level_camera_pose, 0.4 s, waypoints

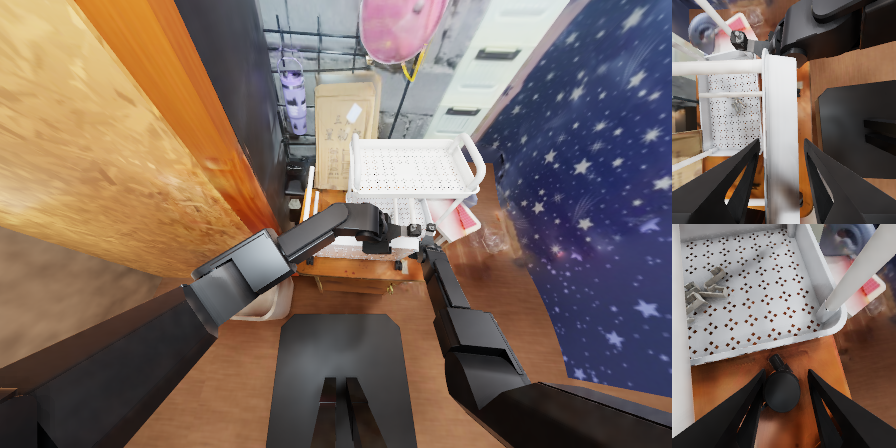R 331 701 302, 15 78 60, 97 -1 -22, 48. L 139 499 229, 44 89 13, -9 19 -98, 51. Base. Camera 721, 0 87 50, 100 0 0
R583675325515578560597499478048 L535625307544589513491519402051 B500500500

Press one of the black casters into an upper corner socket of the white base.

R582675326515578561597499477000 L535625307544589513491519402000
